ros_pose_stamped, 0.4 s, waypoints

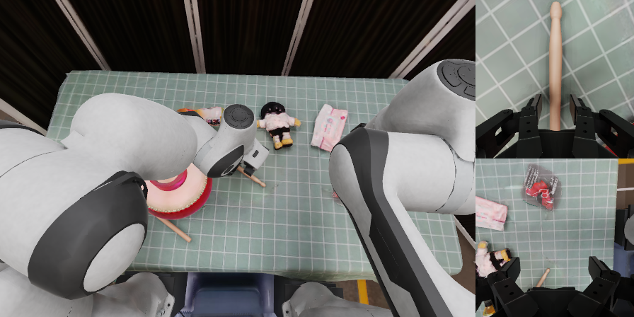R 328 -260 308, 0 -1 -100, -100 3 0, 85. L 419 0 32, 0 0 -100, -85 53 1, 36. Camera 131 -9 874, 35 1 -94, 6 -100 1
right_pose: {position: {x: 0.3283, y: -0.2596, z: 0.3083}, orientation: {x: 0.698, y: -0.716, z: 0.003, w: 0.003}}
right_gripper: {position: 0.0850}
left_pose: {position: {x: 0.4192, y: -0.0002, z: 0.0320}, orientation: {x: 0.485, y: -0.874, z: -0.003, w: 0.001}}
left_gripper: {position: 0.0357}

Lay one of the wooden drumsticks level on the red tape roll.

left_pose: {position: {x: 0.4190, y: -0.0012, z: 0.0213}, orientation: {x: 0.481, y: -0.877, z: -0.004, w: 0.001}}
left_gripper: {position: 0.0362}
